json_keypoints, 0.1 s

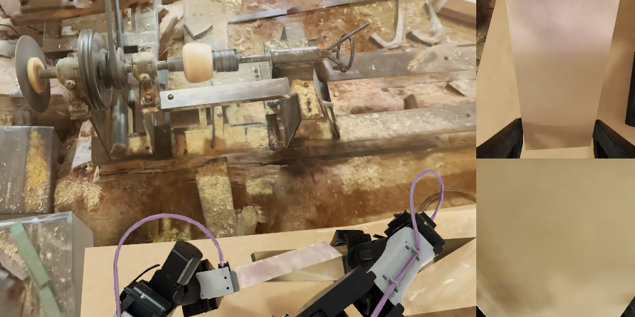R 154 -307 105, -1 42 -91, -100 1 2, 75. L 128 -31 101, 8 -53 -84, -99 -17 1, 50. Camera 80 -78 1011, 36 -3 -93, -7 -100 0
{"right": {"points": [155.8, -358.1, 214.0, 201.7, -307.6, 104.5, 107.0, -306.9, 106.1]}, "left": {"points": [118.0, 32.4, 202.0, 93.8, -36.9, 100.8, 162.6, -25.2, 100.4]}}

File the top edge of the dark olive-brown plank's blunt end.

{"right": {"points": [154.7, -356.8, 214.5, 179.3, -305.1, 105.7, 125.6, -305.2, 106.8]}, "left": {"points": [123.5, 22.0, 216.9, 103.0, -51.9, 118.8, 168.4, -42.4, 120.3]}}
